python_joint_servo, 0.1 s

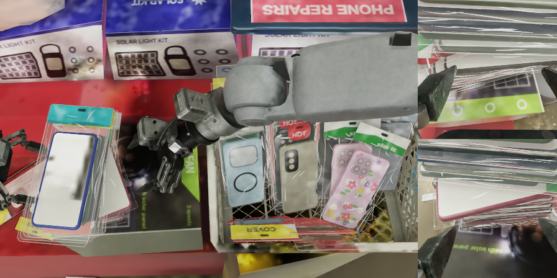R joints -133 -62 86 101 84 -11 -21, 411 144 364, -3 73 -68, 100 4 0, 88. L joints 122 35 -58 -73 -74 -33 80, 425 295 365, -18 -74 -65, -97 24 0, 88. Camera 117 62 1123, 39 -8 -92, -21 -98 0
right.servo_j([-2.330, -1.084, 1.500, 1.771, 1.461, -0.197, -0.366])
right.gripper.move(0.088)
left.servo_j([2.129, 0.613, -1.005, -1.273, -1.296, -0.581, 1.390])
left.gripper.move(0.088)

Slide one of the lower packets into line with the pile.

right.servo_j([-2.348, -1.115, 1.503, 1.742, 1.462, -0.188, -0.368])
left.servo_j([2.125, 0.602, -1.023, -1.304, -1.268, -0.556, 1.372])
